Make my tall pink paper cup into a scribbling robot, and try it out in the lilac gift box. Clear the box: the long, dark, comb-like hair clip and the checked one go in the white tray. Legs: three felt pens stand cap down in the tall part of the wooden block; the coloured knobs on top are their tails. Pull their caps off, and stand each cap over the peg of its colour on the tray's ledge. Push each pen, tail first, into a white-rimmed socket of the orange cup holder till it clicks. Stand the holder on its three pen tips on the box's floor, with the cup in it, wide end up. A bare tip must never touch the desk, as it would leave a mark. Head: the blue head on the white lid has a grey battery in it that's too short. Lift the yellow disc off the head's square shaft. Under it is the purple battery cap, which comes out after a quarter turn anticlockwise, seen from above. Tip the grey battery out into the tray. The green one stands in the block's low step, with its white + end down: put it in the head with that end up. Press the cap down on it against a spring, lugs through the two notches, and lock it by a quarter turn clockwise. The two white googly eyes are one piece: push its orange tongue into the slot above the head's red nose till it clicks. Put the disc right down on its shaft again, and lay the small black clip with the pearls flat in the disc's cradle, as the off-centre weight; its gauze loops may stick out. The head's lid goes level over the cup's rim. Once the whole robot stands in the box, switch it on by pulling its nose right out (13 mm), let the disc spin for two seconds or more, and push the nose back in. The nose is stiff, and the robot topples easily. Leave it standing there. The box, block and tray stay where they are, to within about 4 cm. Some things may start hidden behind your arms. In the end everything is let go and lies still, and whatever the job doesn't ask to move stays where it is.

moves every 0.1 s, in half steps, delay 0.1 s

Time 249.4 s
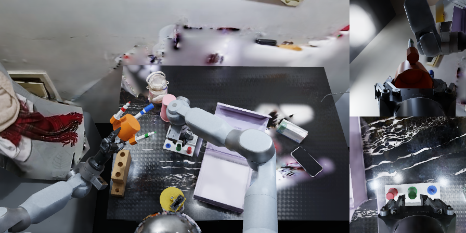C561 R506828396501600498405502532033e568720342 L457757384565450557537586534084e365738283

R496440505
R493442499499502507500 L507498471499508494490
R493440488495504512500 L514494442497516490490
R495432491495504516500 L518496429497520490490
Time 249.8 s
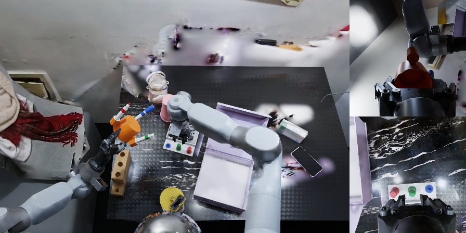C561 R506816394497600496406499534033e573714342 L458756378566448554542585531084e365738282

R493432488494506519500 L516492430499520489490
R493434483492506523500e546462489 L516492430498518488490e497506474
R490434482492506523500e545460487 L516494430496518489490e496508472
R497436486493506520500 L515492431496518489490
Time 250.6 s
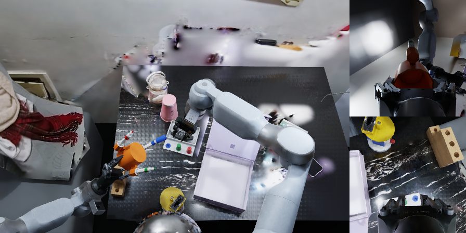C561 R503792387468594486414477545033e590706336 L464753352569439539560579516084e363738276

R493436483491506521500e533472482 Le501512481
R497438486493506520500
R493434479490506524500
R495438482491506521500
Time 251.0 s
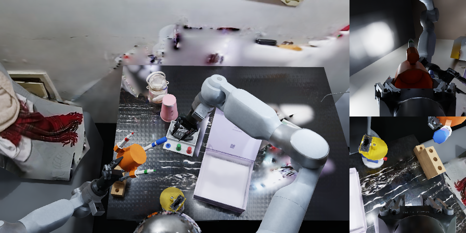C561 R501778383450584480422466552033e598703332 L464753352570439538560578516084e364740274

R495438482491506521500
R491432480487506523500e528486480 Le501510486
R495438482490504519500e523484483 Le502510483
R496440484490504519500
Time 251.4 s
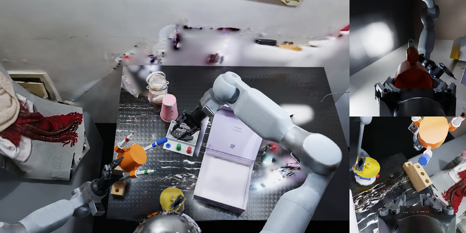C561 R500765379437574476430459558033e604702328 L464754352570439538560578516084e364740273

R494438481489506522500
R496442484490506519500
R496466489494502510500
R497472490494500510500 Le501510486
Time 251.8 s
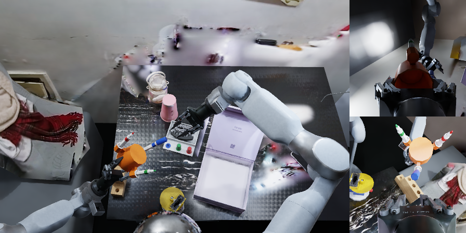C561 R499756376428565474437455563033e608701325 L464753352570439538560578516084e364741272

R496470489492502511500 Le502512483
R498472492494502510500e510490490
R498476492496502509500e508486493
R499480494498502505500
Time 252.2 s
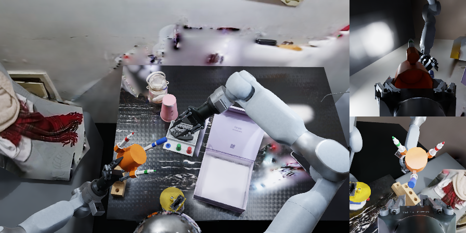C561 R498750374424558472441454566033e609701324 L464753352570439538560578516084e364742270

R499482494498500505500
R497482495498500505500 Le503508485
R498484496498500505500 Le504510482
R497482495496502505500
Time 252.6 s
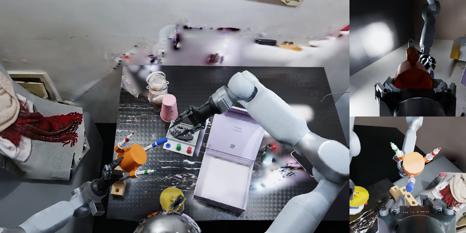C561 R498747373421555472443453567033e611700323 L464754352570439538560578516084e365743269

R497488495
R501494497
R500496500
R500496500
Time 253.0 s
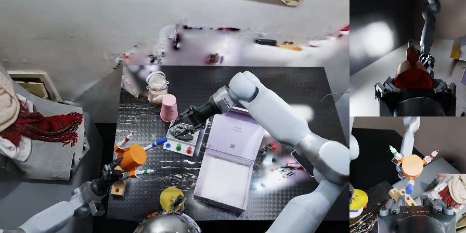C561 R498746372420554472444453568033e612701322 L464753352570439538560578516084e365744268

R499494498
R499494498
R498496501
R498496501
R498496501
R498496501
R498496501
R498496501
R500496500
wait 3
R493512490501504511500
R486524483502508520500
R488538474501506518500
R492524481500502509500
R491514487
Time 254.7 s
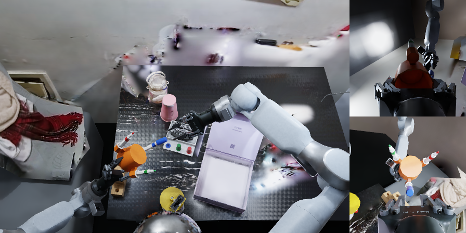C561 R495749370414544476453446570033e615706319 L464753352570439538560578516084e365744268

R485510494
R485512492e496522505
R484512491e496524505
R484508491
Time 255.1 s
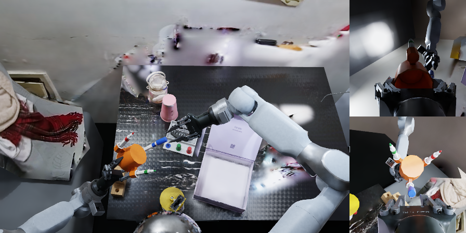C561 R493751369414544476453446570033e615708319 L464753352570439538560578516084e365744268

R485508492
R485510494
R488508495
R494506497499500498466
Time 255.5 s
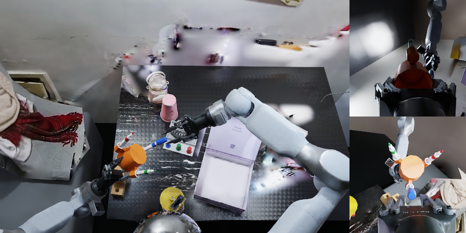C561 R490752368414544476453446570033e614709319 L464753352570439538560578516084e365744268

R498506496499500498466
R498504496500500500477
R498504496500500500481
R501504497499500498481
